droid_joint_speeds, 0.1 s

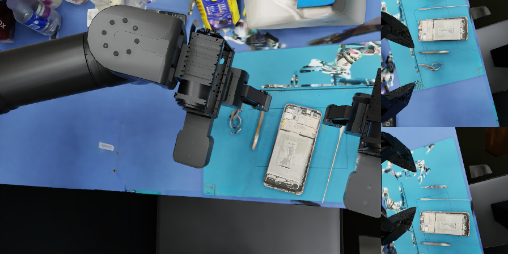R joints -5 -68 44 -115 57 -28 60, 221 -293 98, -1 0 -100, 24 97 0, 80. L joints -50 12 -89 -84 -49 -27 -77, 277 -68 97, 0 0 -100, 25 97 0, 79. Camera 156 -204 848, 9 28 -96, 2 -96 -28

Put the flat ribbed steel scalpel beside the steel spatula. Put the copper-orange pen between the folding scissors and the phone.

[0.01, -0.01, 0.01, 0.01, 0.01, -0.01, -0.02, 0.15, 0.02, 0.00, -0.01, -0.03, -0.01, 0.02, 0.00, 0.16]
